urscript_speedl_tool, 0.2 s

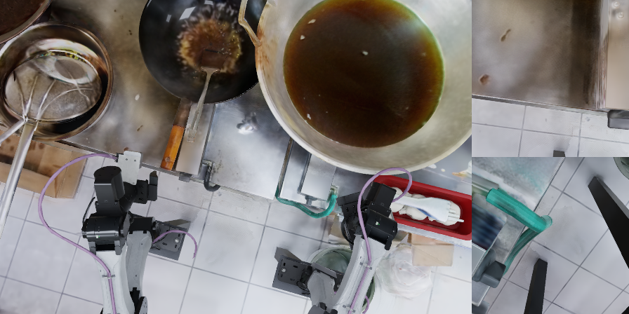R 318 1195 -26, 2 100 4, 27 3 -96, 89. L -260 1102 97, 9 81 57, 99 0 -15, 89. Camera 1384, 0 99 12, 100 0 0

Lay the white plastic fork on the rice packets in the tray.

speedl(in_tool([-0.019, 0.020, -0.002, 0.22, 0.20, 0.00]), a=5) # right
rq_move(0) # right
speedl(in_tool([0.000, 0.000, 0.000, 0.00, 0.00, 0.00]), a=5) # left
rq_move(1) # left
